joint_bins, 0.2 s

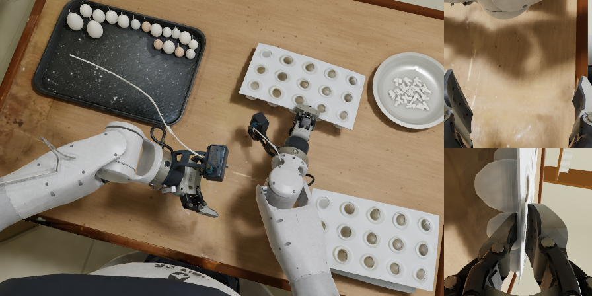R joints -77 -80 56 -65 -155 -1 34, 575 -148 67, 94 -9 -34, 34 -4 94, 6. L joints 70 -53 -36 -100 47 -38 -31, 310 2 152, 0 -81 -59, -98 -11 15, 101. Camera 144 -45 1119, 26 7 -96, 25 -97 0

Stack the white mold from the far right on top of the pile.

124 131 126 120 120 140 132 0 128 128 128 128 128 128 128 202
